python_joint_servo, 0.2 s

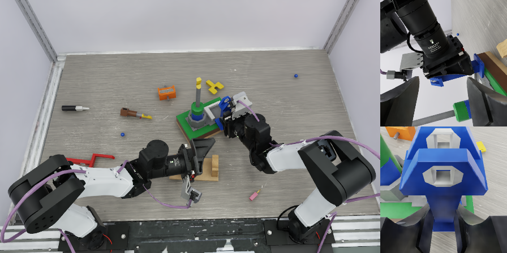R joints 30 92 27 50 4 1, 364 -109 91, 87 42 -25, 43 -90 0, 24. L joints -53 83 25 44 23 105, 217 -41 155, 22 -95 -23, 11 26 -96, 62. Camera -182 16 959, 51 -1 -86, -3 -100 -1
right.servo_j([0.520, 1.604, 0.470, 0.877, 0.074, 0.016])
right.gripper.move(0.024)
left.servo_j([-0.933, 1.448, 0.437, 0.761, 0.398, 1.839])
left.gripper.move(0.062)

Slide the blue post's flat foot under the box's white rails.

right.servo_j([0.525, 1.617, 0.497, 0.882, 0.062, 0.012])
right.gripper.move(0.013)
